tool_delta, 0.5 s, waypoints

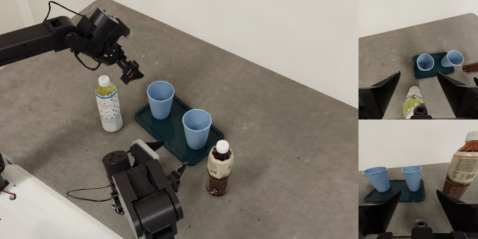R -18 926 620, 69 21 69, 70 3 -71, 89. L -134 802 830, 53 78 33, 58 -4 -82, 89. Camera 1019, 0 78 63, 100 0 0

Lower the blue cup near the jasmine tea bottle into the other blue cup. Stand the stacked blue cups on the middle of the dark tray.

R499469554496501496500 L480532570503493504500
